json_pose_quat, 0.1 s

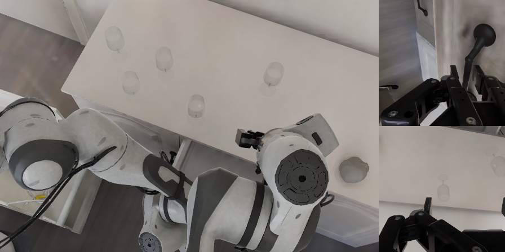R 351 -358 382, 46 2 -89, 1 100 2, 87. L 271 -286 -108, 48 -44 -76, 79 -16 59, 25. Camera 40 -246 1213, 35 7 -94, 20 -98 0
{"right": {"position": [0.351, -0.358, 0.382], "rotation": [0.238, 0.007, 0.971, 0.010], "gripper": 0.087}, "left": {"position": [0.271, -0.286, -0.108], "rotation": [0.340, 0.758, 0.553, 0.067], "gripper": 0.025}}

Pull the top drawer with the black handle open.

{"right": {"position": [0.366, -0.342, 0.365], "rotation": [0.220, -0.001, 0.975, 0.011]}, "left": {"position": [0.261, -0.274, -0.076], "rotation": [0.329, 0.758, 0.559, 0.065]}}
